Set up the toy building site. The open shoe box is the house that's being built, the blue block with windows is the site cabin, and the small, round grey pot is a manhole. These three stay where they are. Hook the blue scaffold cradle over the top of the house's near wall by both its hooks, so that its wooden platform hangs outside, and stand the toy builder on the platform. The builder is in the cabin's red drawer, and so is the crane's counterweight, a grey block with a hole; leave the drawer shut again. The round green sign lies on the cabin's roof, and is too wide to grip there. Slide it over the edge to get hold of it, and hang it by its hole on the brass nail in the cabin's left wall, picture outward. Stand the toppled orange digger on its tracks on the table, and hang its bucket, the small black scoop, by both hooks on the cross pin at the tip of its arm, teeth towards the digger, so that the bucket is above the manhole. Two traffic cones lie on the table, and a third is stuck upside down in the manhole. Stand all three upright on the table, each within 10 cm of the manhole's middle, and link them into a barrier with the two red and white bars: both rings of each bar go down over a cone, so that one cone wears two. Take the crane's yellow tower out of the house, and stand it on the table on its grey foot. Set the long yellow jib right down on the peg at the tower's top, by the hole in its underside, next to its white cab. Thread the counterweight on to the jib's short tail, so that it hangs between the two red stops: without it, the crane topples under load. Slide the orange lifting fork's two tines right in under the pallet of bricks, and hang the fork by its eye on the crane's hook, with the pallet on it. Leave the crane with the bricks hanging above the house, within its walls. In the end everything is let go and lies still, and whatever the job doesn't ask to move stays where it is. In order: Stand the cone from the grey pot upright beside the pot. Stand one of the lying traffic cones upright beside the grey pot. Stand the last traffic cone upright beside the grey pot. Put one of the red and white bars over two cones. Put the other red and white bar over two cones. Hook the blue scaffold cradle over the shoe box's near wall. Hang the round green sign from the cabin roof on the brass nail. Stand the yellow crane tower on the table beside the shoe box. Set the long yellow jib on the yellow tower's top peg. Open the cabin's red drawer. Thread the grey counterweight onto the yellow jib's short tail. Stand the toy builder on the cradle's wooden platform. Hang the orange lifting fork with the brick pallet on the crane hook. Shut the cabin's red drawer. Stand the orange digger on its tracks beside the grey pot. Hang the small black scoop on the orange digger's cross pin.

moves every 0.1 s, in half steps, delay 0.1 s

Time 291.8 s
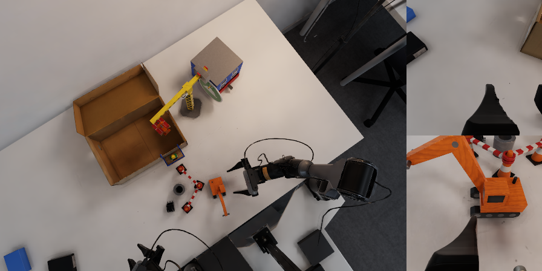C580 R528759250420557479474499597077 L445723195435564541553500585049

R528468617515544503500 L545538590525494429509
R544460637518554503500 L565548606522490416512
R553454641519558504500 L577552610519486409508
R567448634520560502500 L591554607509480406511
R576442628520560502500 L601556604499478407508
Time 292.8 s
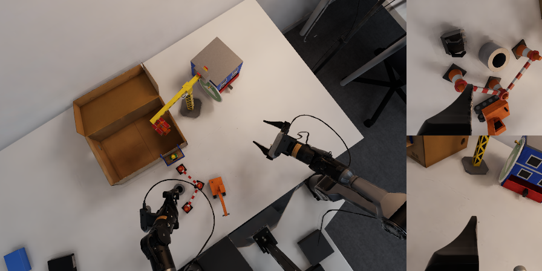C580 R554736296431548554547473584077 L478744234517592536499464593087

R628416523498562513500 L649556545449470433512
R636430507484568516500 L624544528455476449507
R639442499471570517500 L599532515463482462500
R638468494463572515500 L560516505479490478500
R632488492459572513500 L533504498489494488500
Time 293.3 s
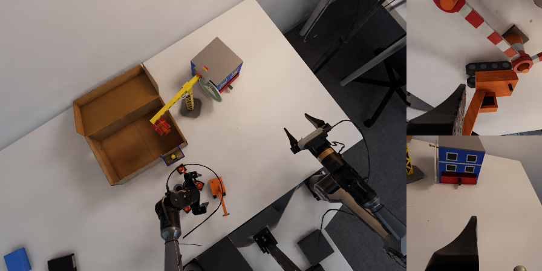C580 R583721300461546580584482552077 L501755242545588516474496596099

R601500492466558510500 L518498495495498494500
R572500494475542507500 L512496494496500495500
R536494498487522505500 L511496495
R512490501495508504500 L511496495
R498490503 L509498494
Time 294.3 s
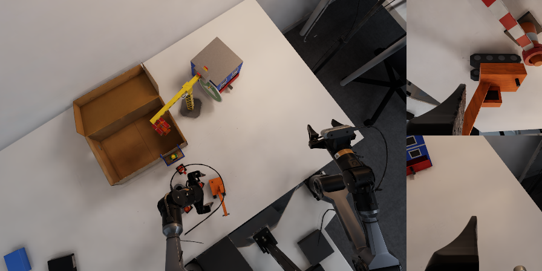C580 R601721299487561578598494521077 L505755242548586514472500596099

R498498503
hold
hold
hold
hold
L504512501499500502487
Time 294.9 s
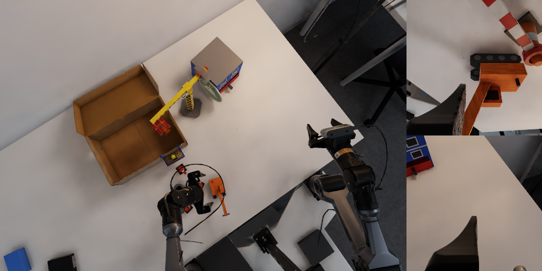C580 R600720299486561578598495521077 L505755242548586514472500596099

L513524502499500502487
L520540506499500502490
L523552509
L522552508
L520548506
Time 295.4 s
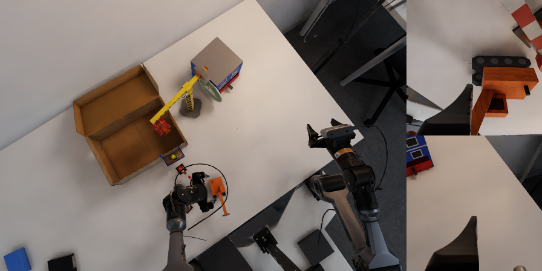C580 R600720299486561578598495521077 L509760243549586512472502596085

L514536505
L509528504
L501516503
L497510501
L496508499
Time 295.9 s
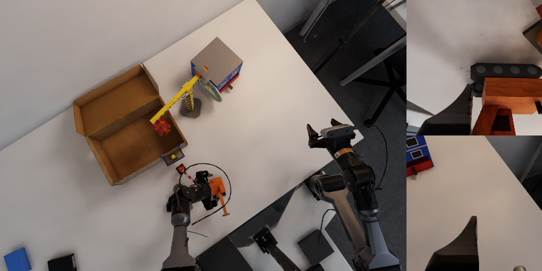C580 R600720299486561578598495521077 L511766244549586512472502596085

L497506498
L497506498503500502487
L497504498502500501487
L497502501502500501493
hold
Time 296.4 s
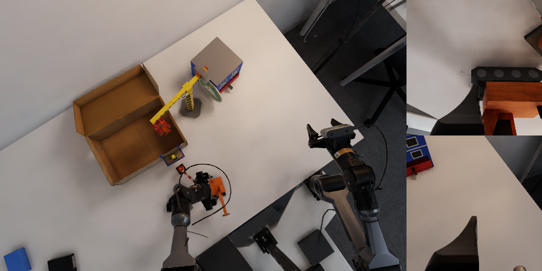C580 R600720299486561578598495521077 L511767244548587513472501596073

hold
hold
L499500502502500501460
L499500502502500501460
L500500500500500500460
L499500497500500500460
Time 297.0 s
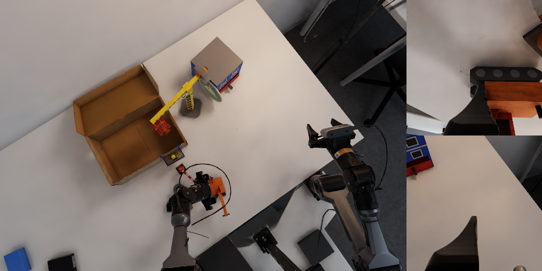C580 R600720299486561578598495521077 L511767244548587513472501596062

L499500497500500500460
L498490499
L499480497
L489452509506496502490
L479426520510492502490
L458398539522484503490
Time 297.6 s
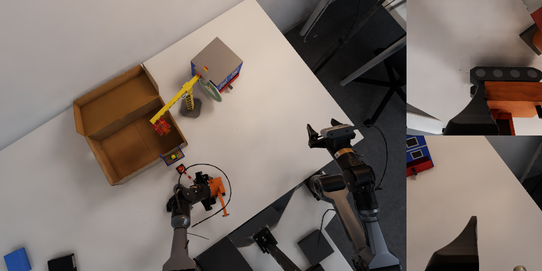C580 R600720299486561578598495521077 L510764244547587515471499596062

L438380557532476503490
L420370559538470505490
L412366553543466505490
L403366538541462507490
L399366527541458507490
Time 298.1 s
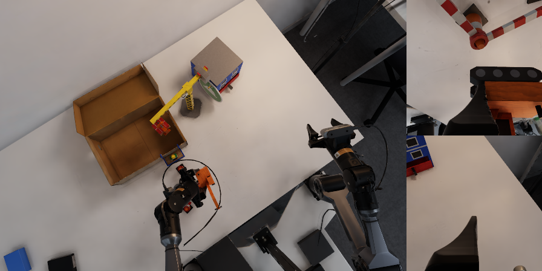C580 R600720299486561578598495521077 L497743253538583541456478587062

L391386507534450504490
L381406493529442501490
L384466478511438491490
L392520466498436482490
L409572466482442473490
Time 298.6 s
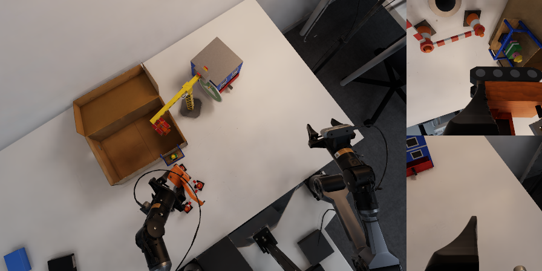C580 R600720299486561578598495521077 L474730252518575563429465561062

L420600471474446470490
L423616481471452468490
L423622485471454468490
L431610494477462474490
L440596499482468480490
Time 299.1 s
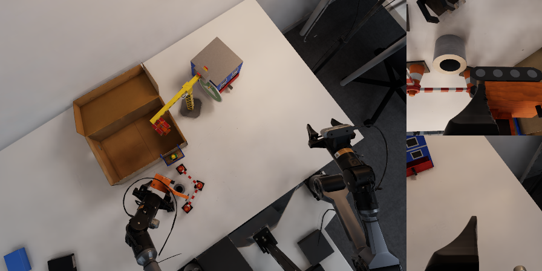C580 R600720299486561578598495521077 L459753245514585551408492538062

L458562508491480489490
L472536512499488494490
L483508515504494498490
L488496514504496501490
L489490512
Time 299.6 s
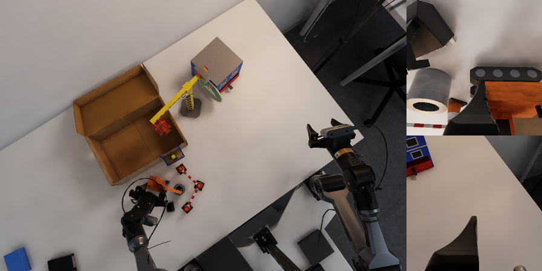C580 R600720299486561578598495521077 L453766244514588546404501528062

L490490510
L490490510
L493490510
L493490510
L495492507
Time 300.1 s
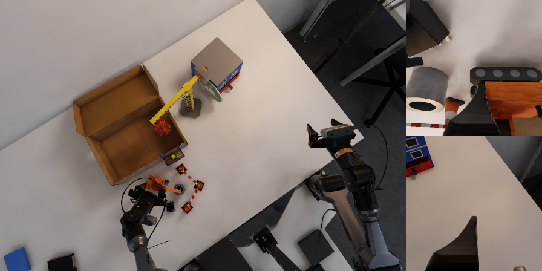C580 R600720299486561578598495521077 L453765245513587547404500527062

L498496503
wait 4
L498504499
L497508498499500497490
L493512495
L492514494499500497490
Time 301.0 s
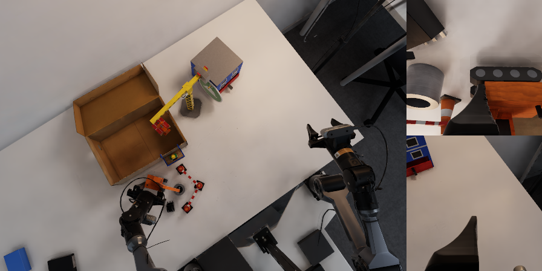C580 R600720299486561578598495521077 L451765245513587548403501525062

L495510497
L499506497
hold
hold
L501504498500502500518
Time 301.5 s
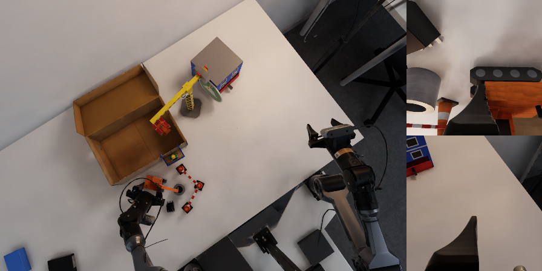C580 R600720299486561578598495521077 L450766245514587548403502524062

L501502498500502500518
L501502498500502500516
L501504498
L501504498
hold
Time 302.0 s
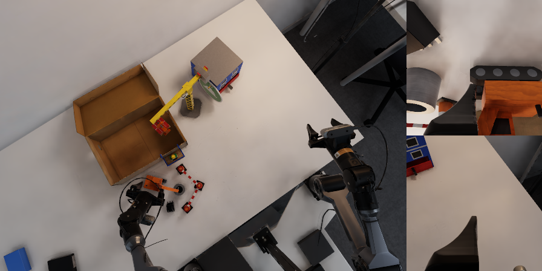C580 R600720299486561578598495521077 L450766245514587548403502525079

hold
L497480486
L494458474
L493440464
L491430460
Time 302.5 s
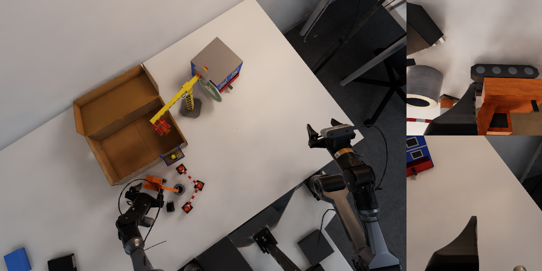C580 R600720299486561578598495521077 L450763243515586548403503525079

L494450474
L496472485
L499488494
L498492496
L497492498
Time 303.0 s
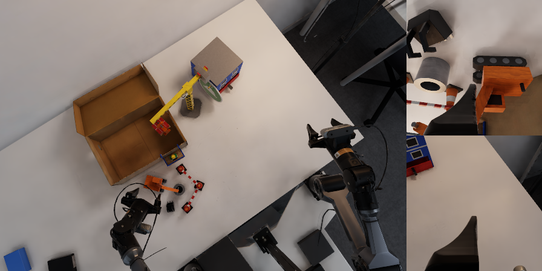C580 R600720299486561578598495521077 L449757239515586548403503526079

L497492498
L498494499
hold
hold
hold
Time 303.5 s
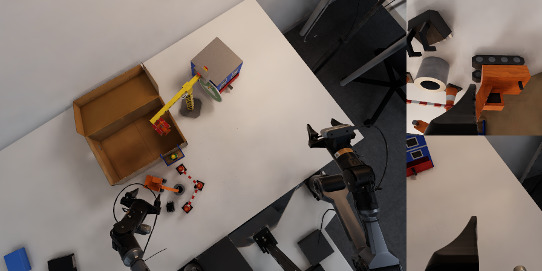C580 R600720299486561578598495521077 L449756239514587548403502526079

hold
L505490493502508508500
L510480485503518517500
L522468469506538533500
L533464452505552545500
L542470444502564553500
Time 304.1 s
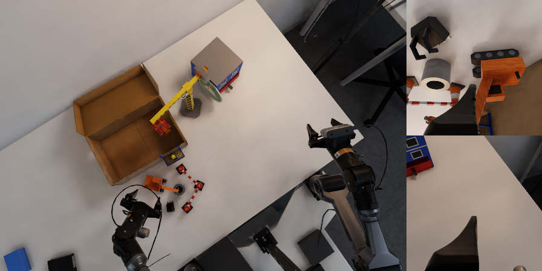C580 R600720299486561578598495521077 L450751236509586550407489536079

L541478441500570556500
L543494442497574557495
L543504442494576554495
L540514445491578552500
L535518449489578551500
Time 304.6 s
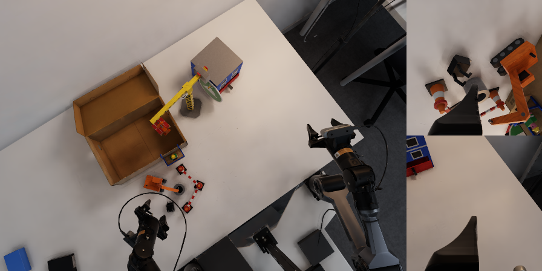C580 R600720299486561578598495521077 L458746224501588548444461573075

L531524456486580549500
L528528459484580547500
L524530465484582545500
L521532470485582543500
L516530477484584540495
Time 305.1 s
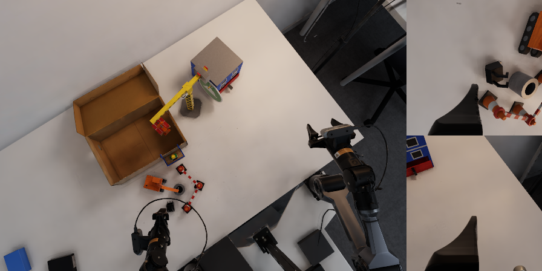C580 R600720299486561578598495521077 L465750215498592540505460592075

L515530481484586537495
L512526489484586537495
L512526494483586535500
L509524501484586533500
L507526507484588530500
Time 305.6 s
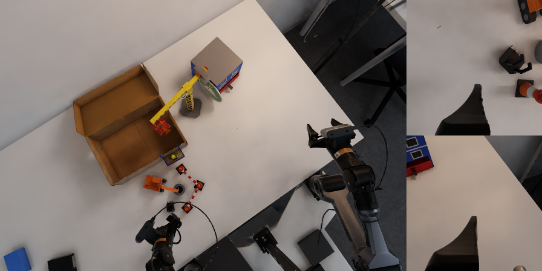C580 R600720299486561578598495521077 L468754212496595532563477574069

L506522516485588529500
L505518525487586530500
L502510528491570523500
L501508527495554518500
L499506519498532510500
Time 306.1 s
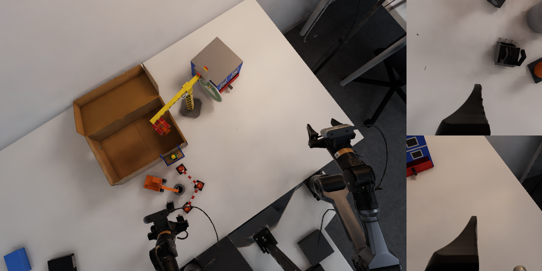C580 R600720299486561578598495521077 L469757214496597525595497530069

L500506514500518507500
L498504510501508503500
L499504509
L499504509
L498506506
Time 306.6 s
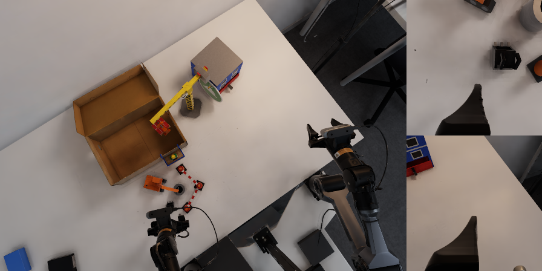C580 R600720299486561578598495521077 L469757216495597525598500520069

L498504506
L499502504
hold
hold
hold
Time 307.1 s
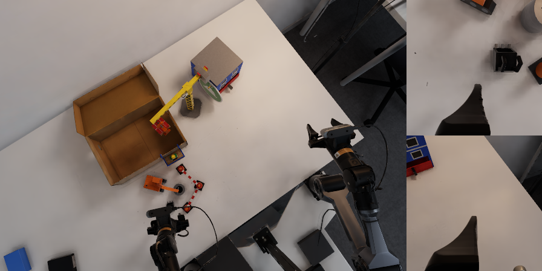C580 R600720299486561578598495521077 L469757216495597525598500519069

hold
L501512506500500500484
L500526510500500500484
L499542516502500501489
L500556514
L502558511
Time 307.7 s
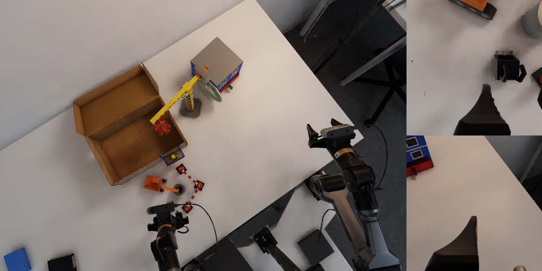C580 R600720299486561578598495521077 L468761219494596526598501518052

L502552508
L502540504
L503530499
L503518495
L506512492
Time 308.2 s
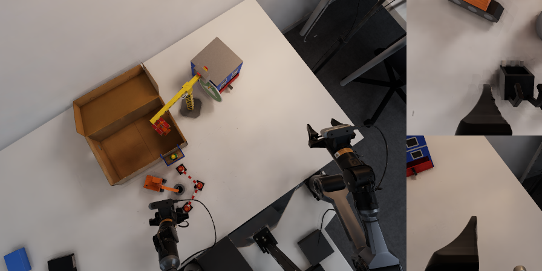C580 R600720299486561578598495521077 L467769222494596526598501518052

L507508490
L507506490
L505506489497498498486
L505506489497498498486
L504506491497500498493
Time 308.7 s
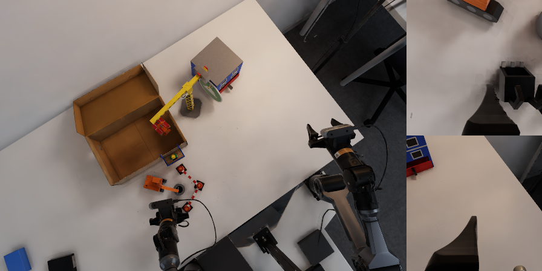C580 R600720299486561578598495521077 L468770222494596526598501518042

L503504492
L502502497
hold
L499500497498500499462
L499500497500500500462
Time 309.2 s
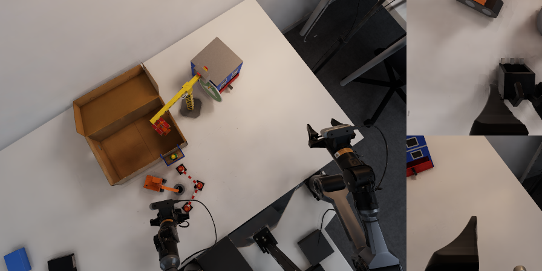C580 R600720299486561578598495521077 L468770221494596526598501518033

L501500498500500500473
L501500498500500500473
L501500498500498500473
L498486496502498501490
L495470494503496502490
L498436489513484502490
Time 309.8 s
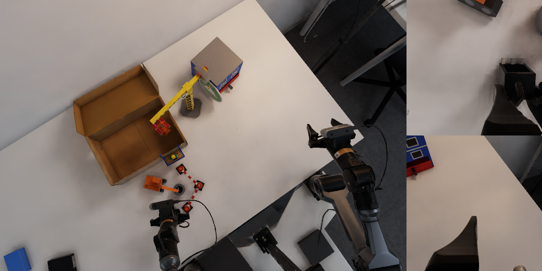C580 R600720299486561578598495521077 L468770221495597526598500519028

L500408486522472503490
L520406489522462496490
L540418491518458488490
L557438503507458483490
L559446514503458482490
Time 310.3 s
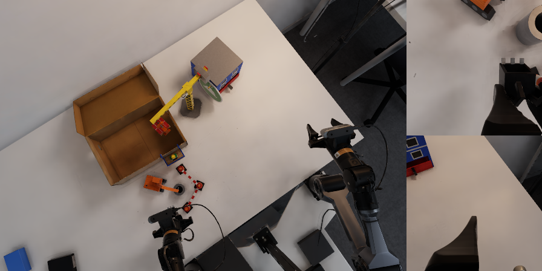C580 R600720299486561578598495521077 L473756218492594533592494539028

L556452522499456484490
L553456525497456486490
L550464530495452489490
L548472533493450493490
L541480543491442499490
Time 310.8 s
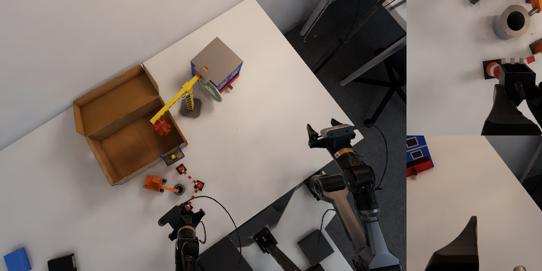C580 R600720299486561578598495521077 L486749220493596526575488565028

L535486551492438504490
L515504569490430510490
L497522581490426515490
L472532576493440514490
L454536566495454514490
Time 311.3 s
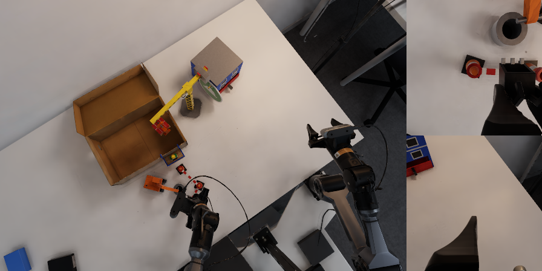C580 R600720299486561578598495521077 L491751232481598511539498592028

L456522545499476509490
L461508531503488507490
L478498521505496503490
L487494518506500502490
L495492518506502502490
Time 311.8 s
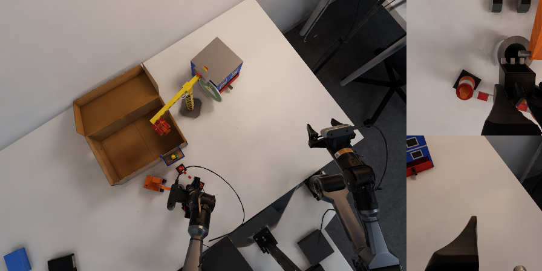C580 R600720299486561578598495521077 L485756237475597503524503597028

L495490518506502502490
L496492517506502502490
L497492518506502502490
L497492515506502502490
L498496510
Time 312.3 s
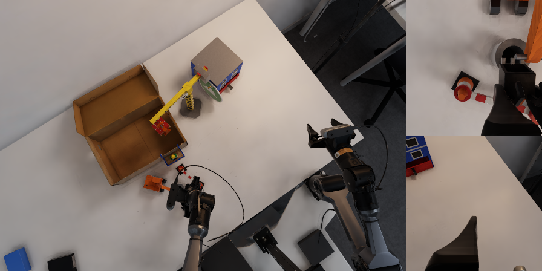C580 R600720299486561578598495521077 L485756238475597504524502597028

L498498506
hold
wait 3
L496500499
L493498500501502498490
L493498500
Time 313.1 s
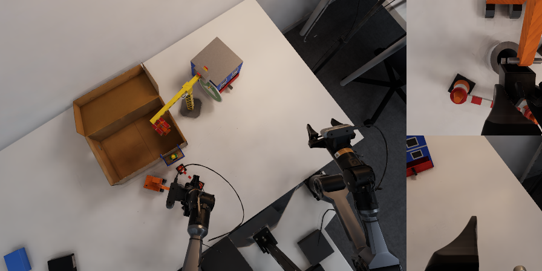C580 R600720299486561578598495521077 L484755239474597506524501597028

L497498501
L496498499
L493498500
L489498502
L489498502
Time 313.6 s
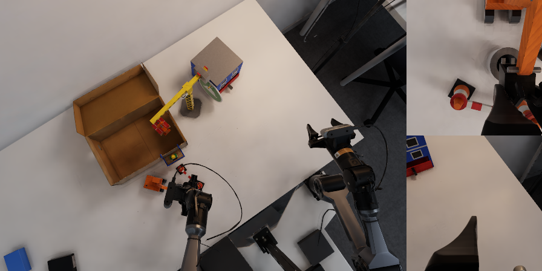C580 R600720299486561578598495521077 L482755239475597506525501597028

L488498504
L488498504
L489498505
L492500504
L496500502
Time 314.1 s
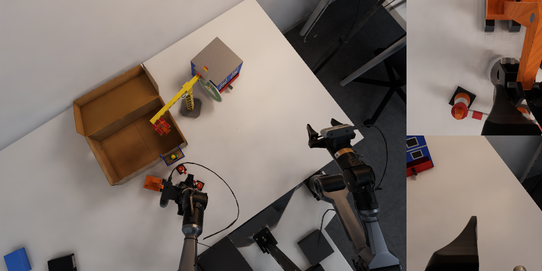C580 R600720299486561578598495521077 L479755240474596506525500597028

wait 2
L504500501
L504500501
L504502501
L503502499
hold
